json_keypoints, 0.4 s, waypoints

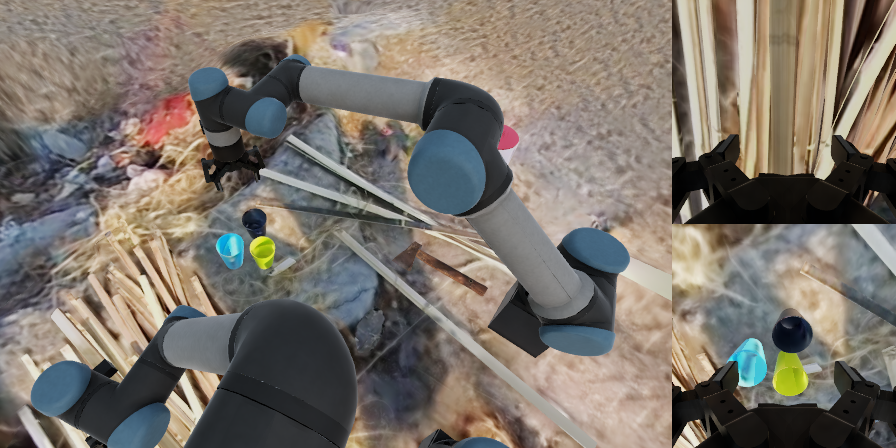R 765 47 347, 0 0 -100, -51 -86 0, 85. L 561 554 167, -2 0 -100, 1 -100 0, 85. Camera 157 405 1042, 38 -47 -80, -78 -63 0
{"right": {"points": [764.5, 47.8, 466.9, 791.1, 92.4, 346.7, 738.0, 2.0, 347.1]}, "left": {"points": [563.7, 553.9, 287.4, 561.1, 501.5, 167.4, 560.4, 606.1, 167.4]}}

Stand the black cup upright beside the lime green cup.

{"done": true}
